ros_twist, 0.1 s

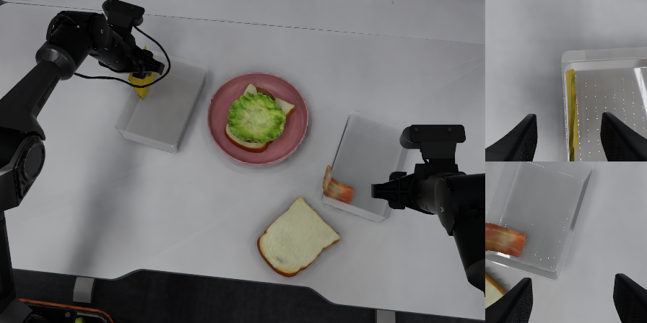R 287 -297 186, 38 -4 -92, 7 -99 8, 59. L 525 222 81, 33 -13 -94, -26 -97 4, 47. Camera 7 -50 923, 37 4 -93, 11 -99 0

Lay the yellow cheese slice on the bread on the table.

right_twist: {linear: {x: 0.000, y: 0.000, z: 0.000}, angular: {x: 0.00, y: 0.00, z: 0.00}}
right_gripper: {position: 0.060}
left_twist: {linear: {x: -0.001, y: 0.002, z: -0.005}, angular: {x: 0.00, y: 0.06, z: 0.06}}
left_gripper: {position: 0.044}
